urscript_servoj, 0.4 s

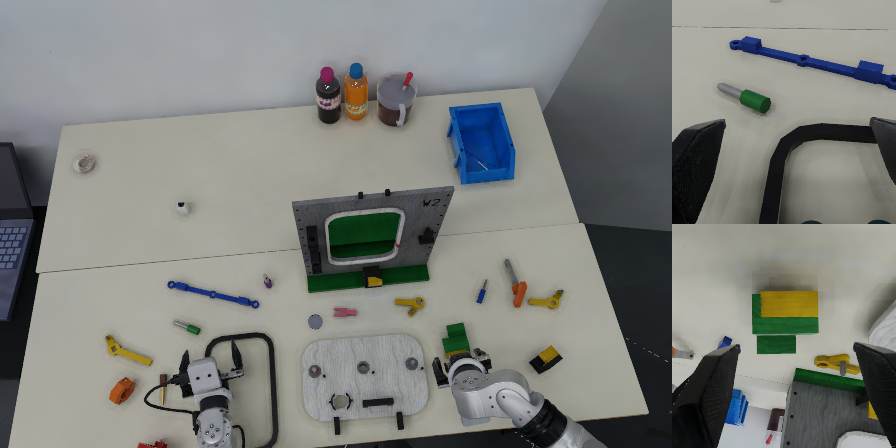R joints -24 -64 19 -31 -61 -53 76, 253 -198 62, 51 -11 -85, -9 98 -18, 66. L joints 4 11 17 -20 -9 31 -4, 310 268 40, 93 16 -33, 16 -99 -5, 83. Camera 79 22 1017, 44 -2 -90, -8 -100 -2
servoj([-0.4145, -1.1136, 0.3395, -0.5457, -1.0593, -0.9329, 1.3215]) # right
rq_move(53) # right
servoj([0.0654, 0.1989, 0.2949, -0.3510, -0.1490, 0.5392, -0.0732]) # left
rq_move(0) # left

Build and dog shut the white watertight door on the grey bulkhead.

servoj([-0.4339, -1.1154, 0.3315, -0.5307, -1.0652, -0.9265, 1.3338]) # right
rq_move(51) # right
